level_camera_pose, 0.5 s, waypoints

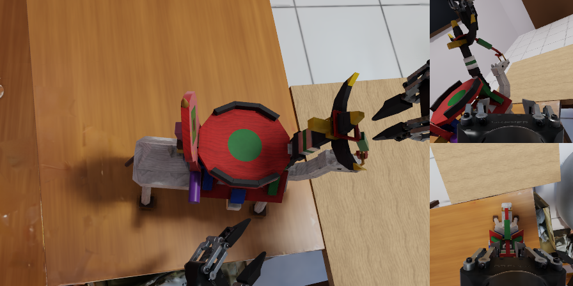R 294 550 239, -27 96 3, -7 1 -100, 26. L 152 673 110, 64 32 70, 48 54 -69, 57. Camera 872, 13 93 35, 99 -14 0
R573638310473596503493501400026 L538668278564532570548554431057

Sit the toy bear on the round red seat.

R574628304444576532452502412030 L507668287553536577560548436059
